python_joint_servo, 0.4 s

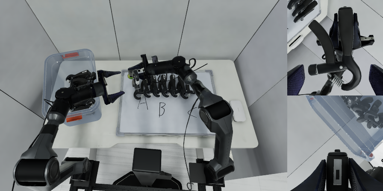R joints 27 120 -104 76 61 35, 399 80 285, 4 95 -30, -63 -21 -75, 28. L joints 2 72 -51 -83 57 -28, 309 128 331, 50 -83 -26, 64 15 75, 83. Camera -89 6 961, 47 2 -88, 3 -100 -1
right.servo_j([0.471, 2.102, -1.823, 1.318, 1.059, 0.603])
right.gripper.move(0.028)
left.servo_j([0.041, 1.257, -0.882, -1.448, 1.002, -0.484])
left.gripper.move(0.083)

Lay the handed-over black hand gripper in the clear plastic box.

right.servo_j([0.471, 2.102, -1.820, 1.318, 1.059, 0.603])
right.gripper.move(0.000)
left.servo_j([-0.250, 1.419, -0.952, -1.622, 0.673, -0.440])
left.gripper.move(0.084)
